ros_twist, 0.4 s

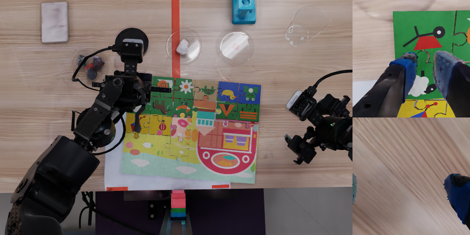R 226 -266 77, 21 23 -95, 76 -64 1, 66. L 330 90 45, 27 -5 -96, -10 -99 2, 12. Camera 160 3 848, 11 0 -99, -2 -100 0

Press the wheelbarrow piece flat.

right_twist: {linear: {x: 0.000, y: 0.000, z: 0.000}, angular: {x: 0.00, y: 0.00, z: 0.00}}
right_gripper: {position: 0.066}
left_twist: {linear: {x: -0.162, y: 0.150, z: 0.054}, angular: {x: 0.02, y: 0.04, z: 0.03}}
left_gripper: {position: 0.052}
